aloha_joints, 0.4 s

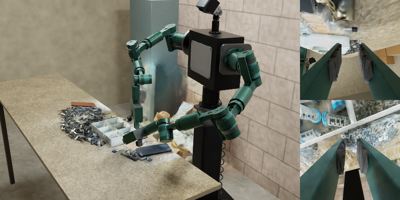R joints -18 99 -2 -53 -105 -78 -94, 405 -31 28, -1 1 -100, -12 -99 0, 17. L joints 20 38 12 -84 43 -12 65, 528 202 94, 35 -74 -58, 91 42 2, 25. Camera 947 1676 862, -32 -88 -34, -94 34 0
[0.355, 0.672, 0.205, -1.468, 0.742, -0.214, 1.143, 0.32, -0.322, 1.733, -0.038, -0.923, -1.826, -1.370, -1.645, 0.22]

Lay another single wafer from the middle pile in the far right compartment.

[0.355, 0.672, 0.205, -1.468, 0.742, -0.214, 1.143, 0.33, -0.325, 1.735, -0.038, -0.917, -1.828, -1.367, -1.649, 0.22]
